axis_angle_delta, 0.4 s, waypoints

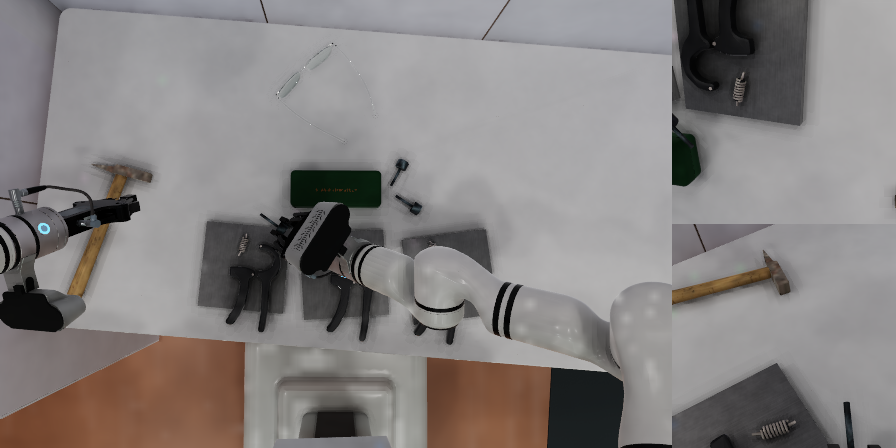R 345 83 71, 28 63 -72, 82 -55 -16, 19. L 385 300 152, 33 -33 -88, 8 94 -33, 0. Camera 303 -5 868, 6 0 -100, -2 -100 0

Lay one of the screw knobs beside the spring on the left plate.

right position: -1.0 6.0 0.3; rotation: -0.61 -0.30 0.73 13.6; gripper: 0.0
left position: 0.0 0.0 0.0
